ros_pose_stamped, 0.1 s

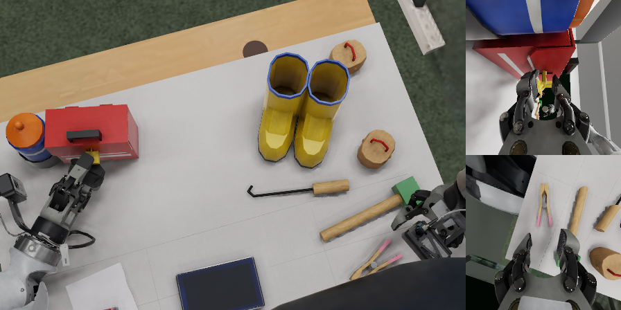R 238 -283 56, -21 53 -82, 93 37 0, 52. L 503 203 87, 75 -66 -1, 0 -2 100, 24. Camera 193 38 1048, 26 -7 -96, -28 -96 0
right_pose: {position: {x: 0.2383, y: -0.2828, z: 0.0562}, orientation: {x: -0.535, y: -0.790, z: -0.169, w: 0.248}}
right_gripper: {position: 0.0520}
left_pose: {position: {x: 0.5026, y: 0.2035, z: 0.0868}, orientation: {x: 0.650, y: 0.290, z: 0.296, w: 0.637}}
left_gripper: {position: 0.0236}

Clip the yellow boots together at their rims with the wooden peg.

right_gripper: {position: 0.0521}
left_pose: {position: {x: 0.5008, y: 0.2016, z: 0.0859}, orientation: {x: 0.652, y: 0.289, z: 0.293, w: 0.637}}
left_gripper: {position: 0.0271}
